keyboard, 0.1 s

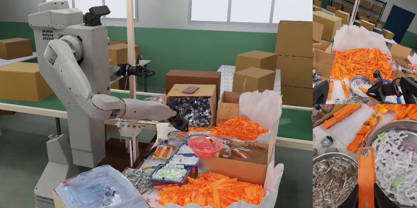R 175 794 1724, 49 74 46, 65 4 -76, 19. L -32 497 1944, 94 0 -35, -33 -34 -88, 89. Camera 886, 0 34 94, 100 0 0

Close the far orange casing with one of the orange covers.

R> a18 f1 s25 k1 q7 j1 x6 L> x1
